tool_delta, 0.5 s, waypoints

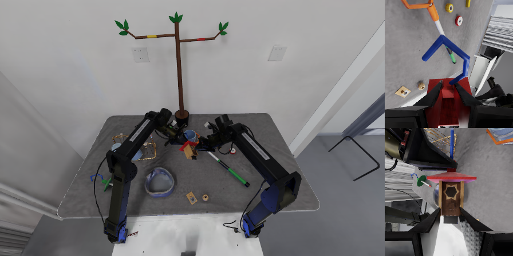R 33 616 432, -73 68 7, 67 70 25, 27. L -28 653 500, 75 65 -11, 66 -73 19, 17. Camera 880, 0 73 68, 100 -1 0

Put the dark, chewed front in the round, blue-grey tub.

R502501515499500501498 L500500500500500500483
